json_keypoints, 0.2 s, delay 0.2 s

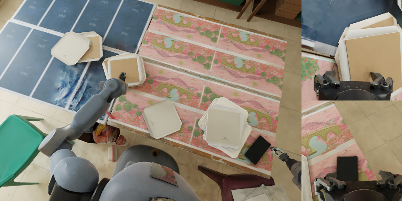R 343 -607 126, 38 -19 -91, -45 -89 0, 102. L 501 337 36, 46 12 -88, 85 22 48, 88. Camera 163 57 994, 27 8 -96, 31 -95 1
{"right": {"points": [297.8, -584.1, 234.6, 370.7, -552.2, 126.0, 316.2, -661.3, 125.8]}, "left": {"points": [445.9, 322.2, 141.7, 547.2, 348.9, 62.0, 455.2, 324.6, 10.4]}}

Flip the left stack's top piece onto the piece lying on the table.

{"right": {"points": [298.0, -584.4, 234.8, 371.0, -551.9, 126.2, 316.0, -662.1, 126.1]}, "left": {"points": [421.2, 310.5, 139.0, 521.9, 337.0, 58.4, 429.4, 312.5, 7.6]}}
